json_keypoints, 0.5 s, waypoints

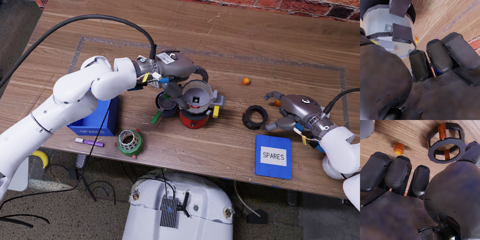R 536 -235 69, 3 34 -94, -100 8 0, 92, tips -64 -112 232, -66 -220 232, -20 -138 138, 3 -141 131, 16 -149 122. L 525 22 157, -11 -26 -96, 94 -35 -2, 87, tips -82 123 214, -85 225 213, -36 150 119, -14 155 117, 2 161 108. Camera 187 0 810, 36 6 -93, 17 -99 0
{"right": {"points": [532.5, -275.7, 182.0, 591.5, -239.2, 69.2, 479.8, -229.9, 69.5], "thumb": [-63.9, -112.4, 232.0], "index": [-66.4, -220.5, 231.7], "middle": [-20.3, -137.9, 137.8], "ring": [2.9, -141.1, 131.2], "little": [16.3, -148.9, 122.2]}, "left": {"points": [539.1, 52.9, 272.1, 575.3, 3.4, 156.1, 475.7, 41.1, 157.8], "thumb": [-81.6, 123.4, 213.5], "index": [-84.9, 225.1, 212.5], "middle": [-36.4, 150.0, 118.7], "ring": [-14.3, 155.4, 116.9], "little": [2.1, 160.6, 108.4]}}

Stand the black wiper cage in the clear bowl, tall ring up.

{"right": {"points": [532.6, -275.9, 182.0, 593.1, -239.4, 69.2, 478.5, -229.8, 69.5], "thumb": [-63.7, -113.0, 232.1], "index": [-66.0, -219.7, 232.0], "ring": [3.0, -141.0, 131.2]}, "left": {"points": [539.8, 53.1, 259.6, 555.2, 11.0, 143.9, 496.1, 33.6, 145.1], "thumb": [-81.6, 123.3, 213.5], "index": [-84.8, 224.9, 212.6]}}
